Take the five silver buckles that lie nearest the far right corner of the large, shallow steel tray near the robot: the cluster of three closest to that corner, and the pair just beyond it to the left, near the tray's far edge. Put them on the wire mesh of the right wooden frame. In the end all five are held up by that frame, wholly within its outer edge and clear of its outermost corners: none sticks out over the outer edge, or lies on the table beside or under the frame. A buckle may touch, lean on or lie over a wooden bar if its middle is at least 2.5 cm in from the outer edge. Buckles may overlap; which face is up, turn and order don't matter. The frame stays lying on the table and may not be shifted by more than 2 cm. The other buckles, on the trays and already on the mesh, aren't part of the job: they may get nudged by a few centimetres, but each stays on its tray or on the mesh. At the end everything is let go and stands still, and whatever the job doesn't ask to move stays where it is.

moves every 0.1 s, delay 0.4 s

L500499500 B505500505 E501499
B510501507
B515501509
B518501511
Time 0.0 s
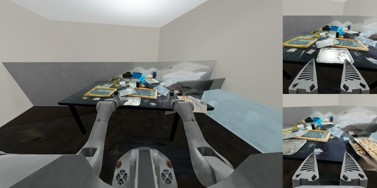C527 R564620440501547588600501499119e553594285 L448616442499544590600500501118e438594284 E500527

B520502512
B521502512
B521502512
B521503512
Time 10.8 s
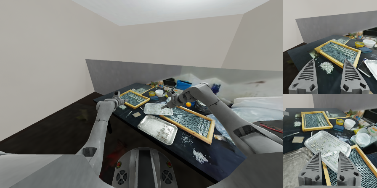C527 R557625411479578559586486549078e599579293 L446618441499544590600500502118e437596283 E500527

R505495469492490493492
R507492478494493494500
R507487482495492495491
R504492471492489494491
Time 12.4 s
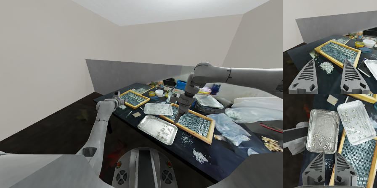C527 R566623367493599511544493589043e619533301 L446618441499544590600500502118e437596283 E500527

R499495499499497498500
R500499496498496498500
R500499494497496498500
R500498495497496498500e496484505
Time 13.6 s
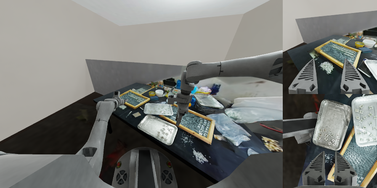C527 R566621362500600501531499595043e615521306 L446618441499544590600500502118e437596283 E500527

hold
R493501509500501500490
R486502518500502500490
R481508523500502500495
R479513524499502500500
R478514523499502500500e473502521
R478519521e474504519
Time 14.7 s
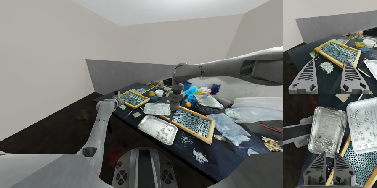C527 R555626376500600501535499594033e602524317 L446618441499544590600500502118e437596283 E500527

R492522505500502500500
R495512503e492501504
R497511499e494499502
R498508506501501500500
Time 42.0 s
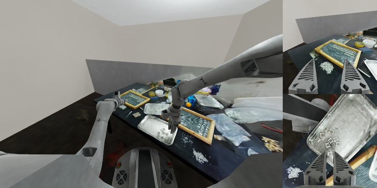C527 R558647365500600502488498599031e606515314 L446618441499544590600500502118e437596283 E500527

R499504499
R499503499
R499502499
R499502499
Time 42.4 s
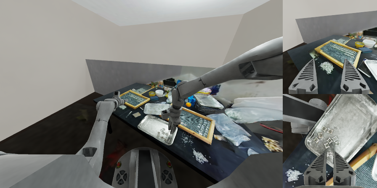C527 R558649365500600501492499600031e606516314 L446618441499544590600500502118e437596283 E500527

R499502499
R499502498
R499502498500501500495
R499502498500501500495
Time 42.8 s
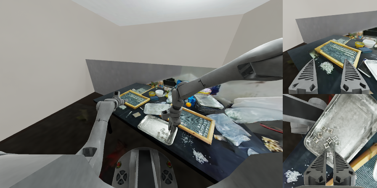C527 R558650365500600501493499600031e605517314 L446618441499544590600500502118e437596283 E500527

R499501497499500500490
R499501499500500500490
R499500500500500500490
R499500500500500500495
R499500500500500500495
R503489501500500500495
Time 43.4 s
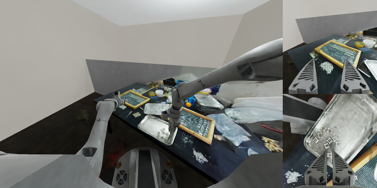C527 R558650364500600501493499600023e605517315 L446618441499544590600500502118e437596283 E500527

R507478502500500500505
R525471509
R540469515501498500500
R541477517
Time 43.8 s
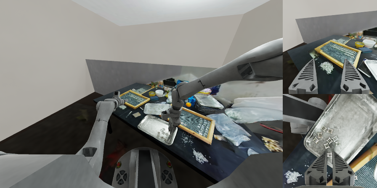C527 R558650364500600501493499600023e606517314 L446618441499544590600500502118e437596283 E500527

R535486517
R535492514501499500500
R523495509e510505491
R522498508e509509492
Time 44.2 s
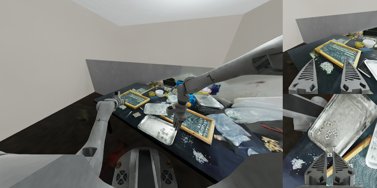C527 R569640367500600500491500600023e611511309 L446618441499544590600500502118e437596283 E500527

R529503509
R535505510500499501500
R524504505
R521507504
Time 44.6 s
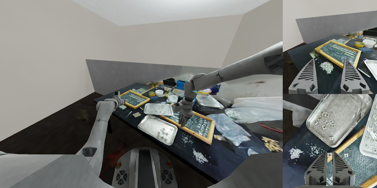C527 R581637372500600501490499599023e615512305 L446618441499544590600500502118e437596283 E500527

R524510506500499499500
R525512505
R515508502
R511509500499499500500
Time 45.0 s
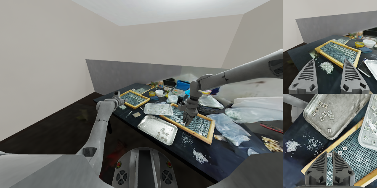C527 R592639376499600502488498599023e617515303 L446618441499544590600500502118e437596283 E500527

R510510501
R510510501
R506507501
R503506502500498500500
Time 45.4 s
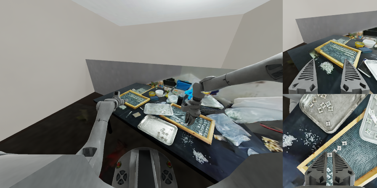C527 R598642378500600502487498599023e618518303 L446618441499544590600500502118e437596283 E500527

R502506503
R502506502
R502505502
R501505502
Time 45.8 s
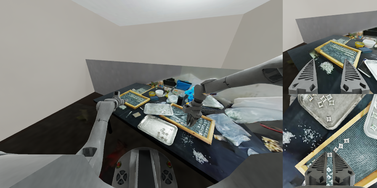C527 R602646378500600500486500599023e617520303 L446618441499544590600500502118e437596283 E500527

R500506502
R500504502
R500501502501499500514
R500499502501499500510
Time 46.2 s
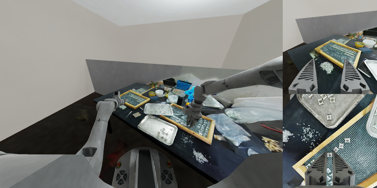C527 R603648378499600500486500599023e617522304 L446618441499544590600500502118e437596283 E500527

R500499501500500500505
R500498502
R500499502
hold
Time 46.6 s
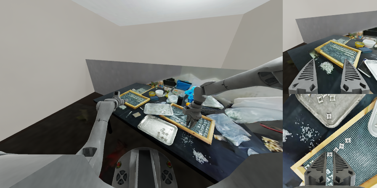C527 R603649378500600501485499599030e617522304 L446618441499544590600500502118e437596283 E500527

hold
hold
R494488499
R489477498500499500500
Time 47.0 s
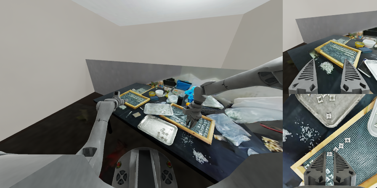C527 R603649378500600501485499599032e617522304 L446618441499544590600500502118e437596283 E500527

R480475498501499500495
R474480496501499500495
R470483495
R480489498
R478494499500499499500
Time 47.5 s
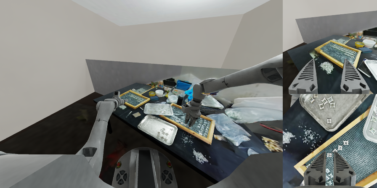C527 R599644378499600501484499599031e617519304 L446618441499544590600500502118e437596283 E500527

R469496497
R464497495e494500507
R477498497501499500500e497502504
R480507493
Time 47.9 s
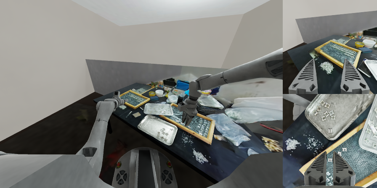C527 R589638375500600501483499598028e616515304 L446618441499544590600500502118e437596283 E500527

R476509494500499499500
R473508494
R484506496
R489508496500499500500
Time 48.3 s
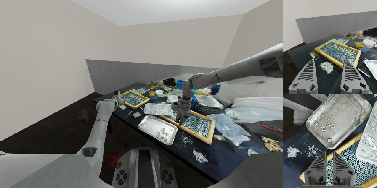C527 R576638374499600501481498598028e613514307 L446618441499544590600500502118e437596283 E500527

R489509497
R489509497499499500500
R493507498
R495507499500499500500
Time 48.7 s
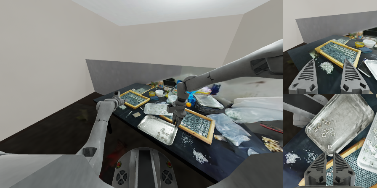C527 R567640372500600501480498598028e610515310 L446618441499544590600500502118e437596283 E500527

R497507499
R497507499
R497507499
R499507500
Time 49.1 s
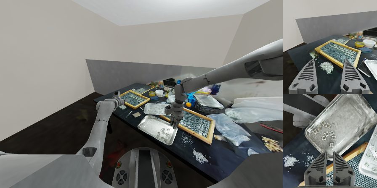C527 R564643372500600501478499598028e608516312 L446618441499544590600500502118e437596283 E500527

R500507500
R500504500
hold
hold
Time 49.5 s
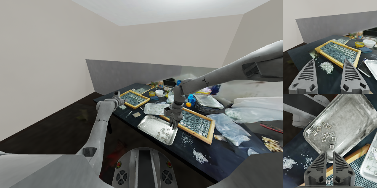C527 R563645371499600501477499597028e608517313 L446618441499544590600500502118e437596283 E500527

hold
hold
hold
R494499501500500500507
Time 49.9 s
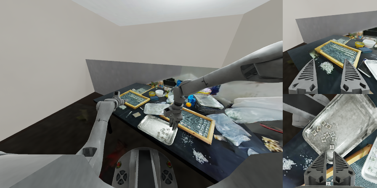C527 R563647371500600501478499597028e607518313 L446618441499544590600500502118e437596283 E500527

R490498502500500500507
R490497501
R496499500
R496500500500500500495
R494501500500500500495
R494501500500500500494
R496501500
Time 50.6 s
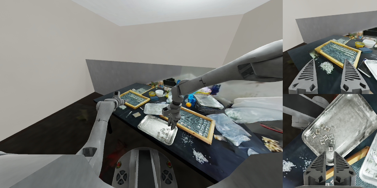C527 R560646372500600501478499597033e606518314 L446618441499544590600500502118e437596283 E500527

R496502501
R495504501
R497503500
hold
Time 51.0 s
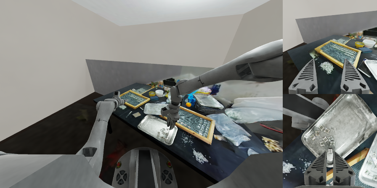C527 R557646372499600501478499598026e605518315 L446618441499544590600500502118e437596283 E500527

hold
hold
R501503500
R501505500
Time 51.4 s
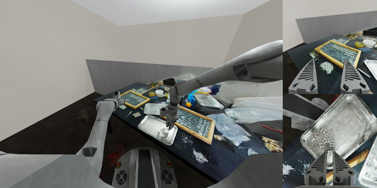C527 R556647372499600501478499598026e604519316 L446618441499544590600500502118e437596283 E500527

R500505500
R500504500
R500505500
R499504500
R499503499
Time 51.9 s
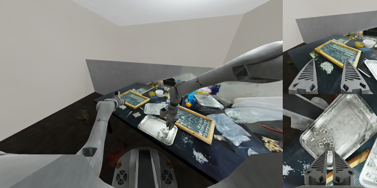C527 R556648372500600501478499598026e604520316 L446618441499544590600500502118e437596283 E500527

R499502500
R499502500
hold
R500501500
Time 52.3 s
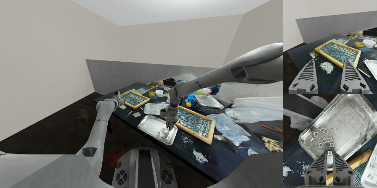C527 R556650372500600501478499598026e603521316 L446618441499544590600500502118e437596283 E500527

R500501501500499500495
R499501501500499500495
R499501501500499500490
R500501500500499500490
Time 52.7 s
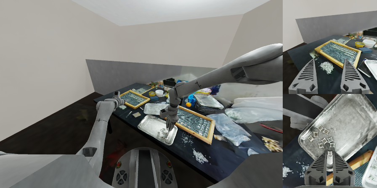C527 R556650372500600501478499598026e603521316 L446618441499544590600500502118e437596283 E500527

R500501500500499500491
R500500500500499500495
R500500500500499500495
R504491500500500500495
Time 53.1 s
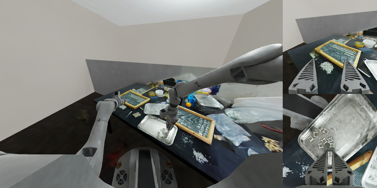C527 R556650372500600501478499598018e603521317 L446618441499544590600500502118e437596283 E500527

R510481500500500499505
R522478501
R531479502
R531482502
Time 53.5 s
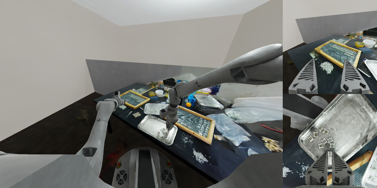C527 R556649372499600500478499597017e604520316 L446618441499544590600500502118e437596283 E500527

R532486503
R535490502
R535491502e519502481
R535494502e518505481
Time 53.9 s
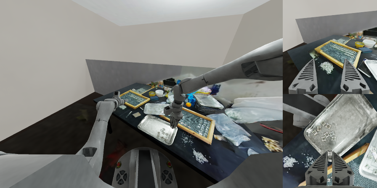C527 R566642372500600500478500597017e609516311 L446618441499544590600500502118e437596283 E500527

R536497501
R537498500
R536500501
R537503501
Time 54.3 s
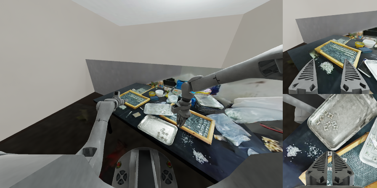C527 R580639373500600501477499597017e615516305 L446618441499544590600500502118e437596283 E500527

R535504500
R531507499
R527510498
R522510497
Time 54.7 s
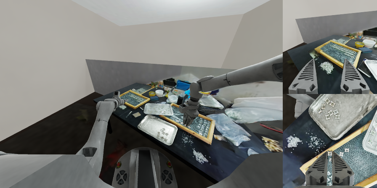C527 R593640373500600501477499597017e619518300 L446618441499544590600500502118e437596283 E500527

R517510497
R513510498
R511509497
R508506497
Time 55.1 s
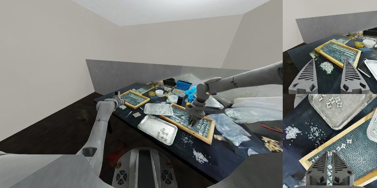C527 R604642374500600501478499597017e622520298 L446618441499544590600500502118e437596283 E500527

R506506498
R505506499
R504507498
R503505499
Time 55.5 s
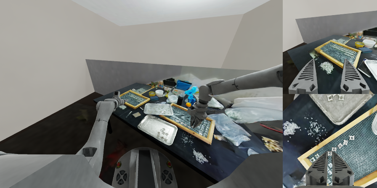C527 R608645374500600501478499597017e622522297 L446618441499544590600500502118e437596283 E500527

R502505499
R502505500
R501503500500500500514
R500501500500500500510
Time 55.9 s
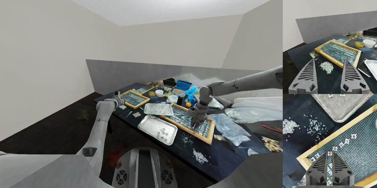C527 R610647373500600501478499598017e622523297 L446618441499544590600500502118e437596283 E500527

R500500501500500500505
hold
hold
hold
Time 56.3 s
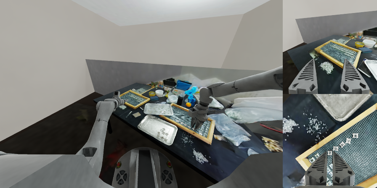C527 R611649373500600500478500598027e622524298 L446618441499544590600500502118e437596283 E500527

hold
R499492500
R500484500
R504471501501500500508
R508463501501500500508
R512463504501500500513
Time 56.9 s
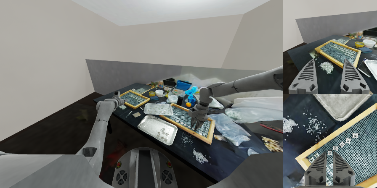C527 R610648373500600500478500597027e622523297 L446618441499544590600500502118e437596283 E500527

R515467505500500500509
R516478503500501500509
R512486503501501500505
R507493501
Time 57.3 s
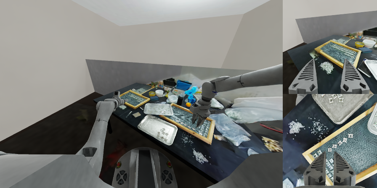C527 R611637373500600501477499597036e623520295 L446618441499544590600500502118e437596283 E500527

R504497500
R503499499
R503500499
R503500499
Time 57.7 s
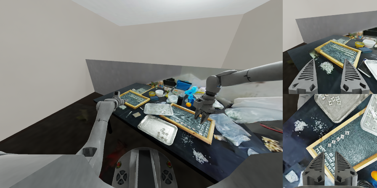C527 R616629375499600501478499597045e624518293 L446618441499544590600500502118e437596283 E500527

R503500498
R502500498
hold
hold
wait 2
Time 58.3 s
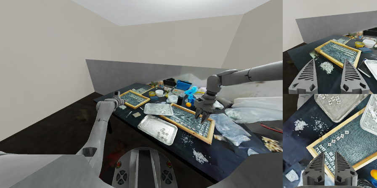C527 R616629375499600501478498597045e624517293 L446618441499544590600500502118e437596283 E500527

hold
hold
hold
hold
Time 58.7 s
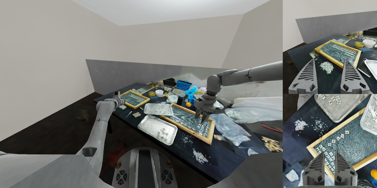C527 R616629374499600501478499597045e624517293 L446618441499544590600500502118e437596283 E500527

hold
hold
hold
hold
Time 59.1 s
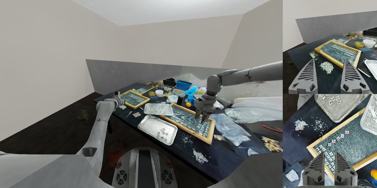C527 R616629374500600501478499597045e624517293 L446618441499544590600500502118e437596283 E500527

hold
hold
hold
hold
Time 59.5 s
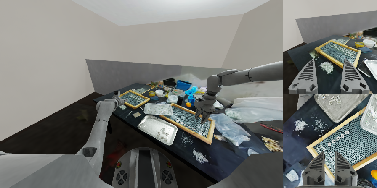C527 R617629374500600501478499597045e624517293 L446618441499544590600500502118e437596283 E500527

done
